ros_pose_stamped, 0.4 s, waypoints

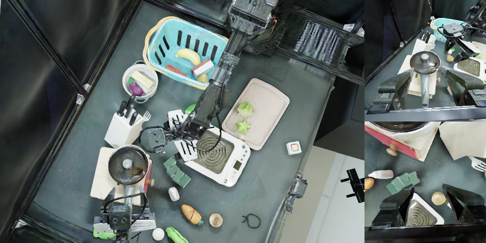R 81 47 84, 31 28 -91, 67 -74 0, 62. L 126 227 207, 42 -83 -38, -89 -45 2, 62. Camera -47 257 1250, 11 -24 -96, -91 -41 0
right_pose: {position: {x: 0.0807, y: 0.0466, z: 0.0844}, orientation: {x: -0.913, y: -0.350, z: -0.196, w: 0.076}}
right_gripper: {position: 0.0622}
left_pose: {position: {x: 0.1256, y: 0.2267, z: 0.2069}, orientation: {x: 0.711, y: -0.430, z: 0.471, w: 0.297}}
left_gripper: {position: 0.0622}

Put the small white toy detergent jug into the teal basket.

right_pose: {position: {x: 0.0581, y: 0.0940, z: 0.1324}, orientation: {x: -0.906, y: -0.356, z: -0.198, w: 0.116}}
left_pose: {position: {x: 0.1559, y: 0.2411, z: 0.2207}, orientation: {x: 0.734, y: -0.377, z: 0.495, w: 0.272}}
